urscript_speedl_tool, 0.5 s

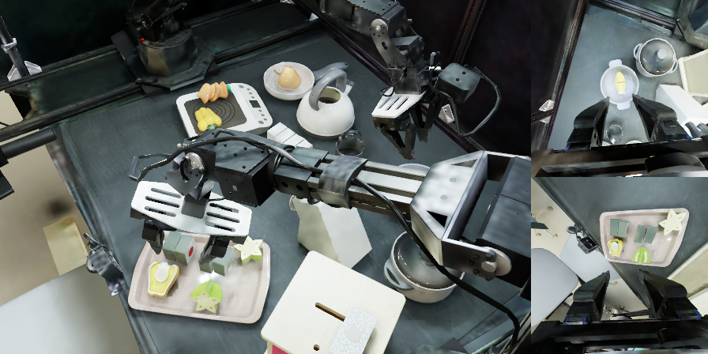R -121 591 352, -27 96 3, 96 27 -13, 54. L 255 578 552, 36 88 -31, -64 0 -77, 43. Camera 723, 0 77 64, 100 0 0

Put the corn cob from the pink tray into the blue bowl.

speedl(in_tool([-0.003, 0.009, -0.004, -0.02, -0.02, 0.00]), a=5) # right
rq_move(15) # right
speedl(in_tool([-0.011, 0.000, -0.006, 0.00, 0.00, 0.00]), a=5) # left
rq_move(68) # left
